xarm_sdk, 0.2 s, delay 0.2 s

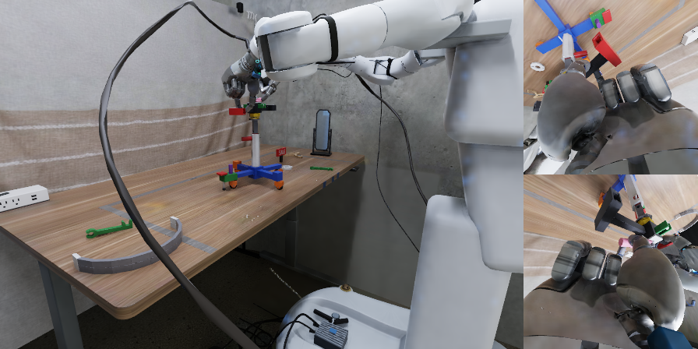R 581 -43 314, -1 43 -90, -100 -2 0, 13, tips -45 -151 231, -44 -169 230, -20 -142 134, 1 -143 131, 21 -149 123. L 561 86 277, 1 0 -100, 100 6 1, 9, tips -61 156 215, -61 174 217, -32 149 122, -11 151 120, 9 157 112. Camera -16 916 329, 50 -82 -27, -85 -52 0
right.set_servo_cartesian([580.7, -42.5, 313.9, 179.9, 25.7, -88.8])
right.set_gripper_position(116)
right.move_thumb(-45.0, -150.7, 230.5)
right.move_index(-43.6, -169.5, 230.3)
right.move_middle(-19.9, -142.3, 134.2)
right.move_ring(1.2, -142.9, 130.8)
right.move_little(20.9, -148.7, 123.5)
left.set_servo_cartesian([561.4, 85.8, 276.8, 179.7, -0.3, 93.4])
left.set_gripper_position(79)
left.move_thumb(-60.6, 155.7, 215.4)
left.move_index(-61.0, 174.0, 216.6)
left.move_middle(-31.6, 148.8, 122.2)
left.move_ring(-10.7, 150.6, 119.7)
left.move_little(9.0, 156.5, 112.4)

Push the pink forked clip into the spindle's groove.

right.set_servo_cartesian([577.1, -46.1, 315.0, 179.7, 25.8, -88.8])
right.set_gripper_position(0)
right.move_thumb(-45.1, -150.6, 230.6)
right.move_index(-43.7, -169.6, 230.3)
left.set_servo_cartesian([558.9, 81.8, 276.8, 179.6, -0.1, 92.7])
left.set_gripper_position(0)
left.move_index(-60.9, 173.8, 216.5)
